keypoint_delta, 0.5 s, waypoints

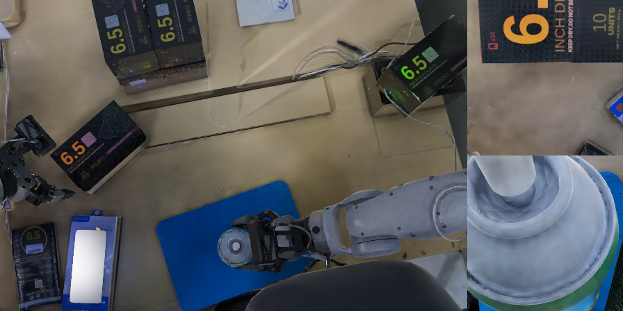R 7 975 38, -90 42 -14, -11 8 99, 70. L -351 1008 187, 40 84 38, 69 0 -73, 118. Camera 1148, 0 98 21, 100 0 0

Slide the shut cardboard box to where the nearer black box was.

R500500500504494450493501549 L487599479530469530516471529
